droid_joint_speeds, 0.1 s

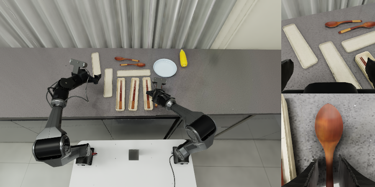R joints 35 88 -53 -42 38 75, 343 -155 19, 58 -11 -80, -20 -98 -1, 23. L joints 9 74 -62 -46 36 53, 385 232 169, 78 -31 -54, -37 -93 1, 97. Camera -134 -23 826, 51 -2 -86, -1 -100 2

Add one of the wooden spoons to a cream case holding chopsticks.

[0.00, 0.00, 0.00, 0.00, 0.00, 0.00, 0.77, 0.00, 0.00, 0.00, 0.00, 0.00, 0.00, 0.00]
